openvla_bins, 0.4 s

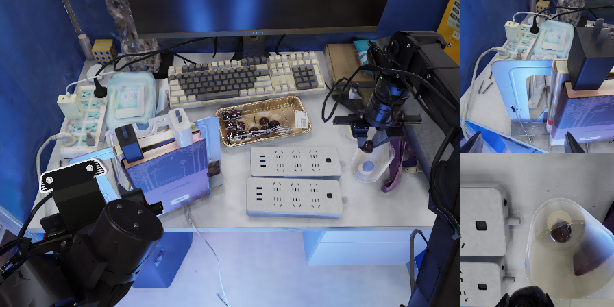R 291 -20 734, 2 58 81, 100 0 -3, 26. L -194 65 510, -31 -44 84, 94 -29 19, 58. Camera 718, -1 -57 -82

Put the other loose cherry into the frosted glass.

147 122 133 128 128 129 71 149 103 134 123 126 123 167
